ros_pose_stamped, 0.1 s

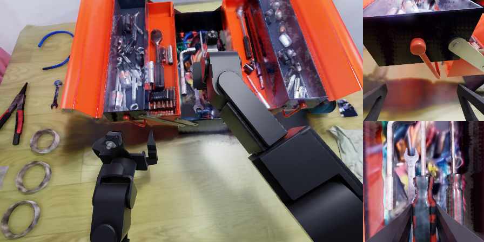R 615 17 116, 45 3 -89, 6 -100 -1, 33. L 444 227 106, 93 0 -37, -1 -100 -1, 99. Camera 289 93 556, 40 0 -92, 1 -100 0
right_pose: {position: {x: 0.6147, y: 0.0168, z: 0.1159}, orientation: {x: -0.973, y: -0.026, z: -0.229, w: 0.010}}
right_gripper: {position: 0.0326}
left_pose: {position: {x: 0.4441, y: 0.2270, z: 0.1058}, orientation: {x: -0.827, y: 0.004, z: -0.562, w: 0.001}}
left_gripper: {position: 0.0993}

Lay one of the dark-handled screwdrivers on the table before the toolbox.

right_pose: {position: {x: 0.6090, y: 0.0101, z: 0.1540}, orientation: {x: -0.966, y: -0.028, z: -0.256, w: 0.007}}
right_gripper: {position: 0.0196}
left_pose: {position: {x: 0.4443, y: 0.2290, z: 0.1070}, orientation: {x: -0.827, y: 0.004, z: -0.562, w: 0.001}}
